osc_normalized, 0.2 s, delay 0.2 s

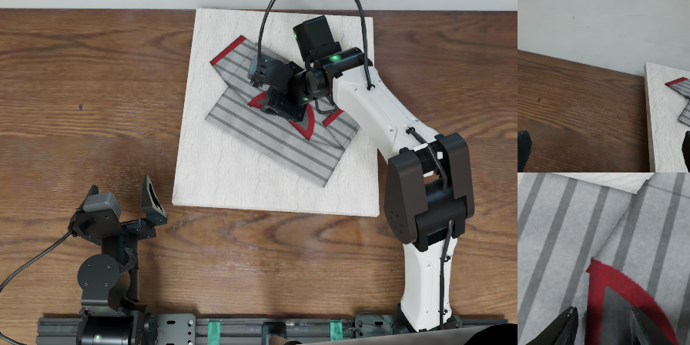R 447 13 114, 15 57 -81, 96 -28 -2, 34. L 240 270 191, 99 12 -10, 14 -98 17, 92. Camera 23 38 904, 33 -1 -95, 0 -100 1

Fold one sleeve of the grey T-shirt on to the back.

[0.000, 0.002, -0.014, 0.001, -0.011, -0.001, 0.26, 0.000, 0.000, 0.000, 0.000, 0.000, 0.000, -1.00]
